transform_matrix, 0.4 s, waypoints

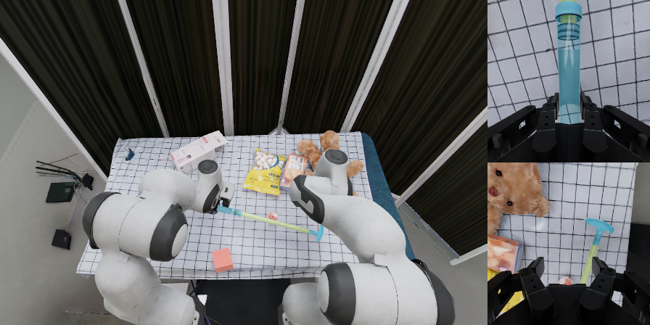R 380 -285 193, 0 1 -100, -100 0 0, 68. L 415 112 81, 0 0 -100, -97 25 0, 27. Camera -103 -13 1211, 56 0 -83, 0 -100 0
right matrix: -0.003 -1.000 -0.003 0.380 -1.000 0.003 0.010 -0.285 -0.010 0.003 -1.000 0.193; gripper: 0.068
left matrix: -0.253 -0.968 -0.002 0.415 -0.968 0.253 -0.002 0.112 0.003 0.001 -1.000 0.081; gripper: 0.027

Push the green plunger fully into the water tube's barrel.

right matrix: 0.013 -1.000 -0.004 0.395 -1.000 -0.013 0.002 -0.297 -0.002 0.004 -1.000 0.162; gripper: 0.061
left matrix: -0.099 -0.995 0.002 0.405 -0.995 0.099 -0.002 0.119 0.001 -0.002 -1.000 0.081; gripper: 0.000
